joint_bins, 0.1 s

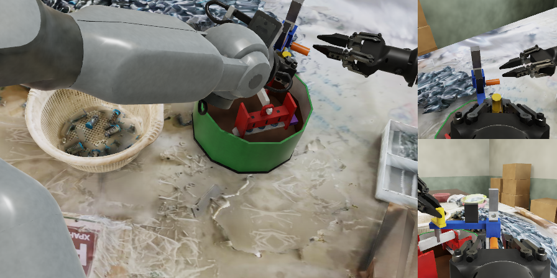R joints -7 38 -28 60 60 2 -55, 690 -188 181, 48 86 -20, 87 -49 2, 30. L joints -53 -69 97 -96 -121 7 -20, 616 -93 210, 62 -54 -57, -65 -76 0, 17. Camera 9 197 851, 55 -17 -82, -9 -99 14

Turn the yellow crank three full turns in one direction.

128 128 128 128 128 128 128 87 128 128 128 127 128 128 127 0
